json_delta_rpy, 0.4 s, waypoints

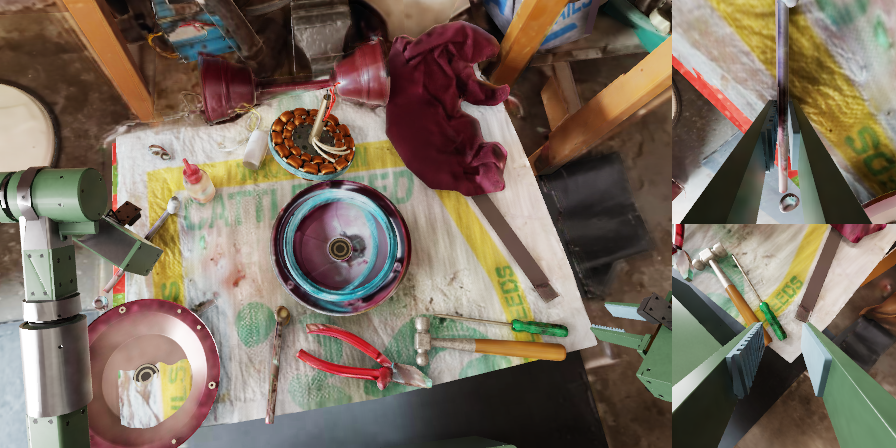R 337 -323 129, 30 31 -90, 71 -70 0, 33. L 538 332 15, 11 -10 -99, -59 -80 1, 10. Camera 287 72 743, 34 -7 -94, -11 -99 4

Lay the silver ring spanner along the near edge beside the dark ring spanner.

{"right": {"position": {"x": 0.3, "y": -2.3, "z": -1.0}, "rotation": {"roll": -0.2, "pitch": 0.1, "yaw": 0.1}}, "left": {"position": {"x": -2.3, "y": -0.1, "z": 54.7}, "rotation": {"roll": 0.1, "pitch": -0.2, "yaw": 2.4}, "grip": 0.00}}
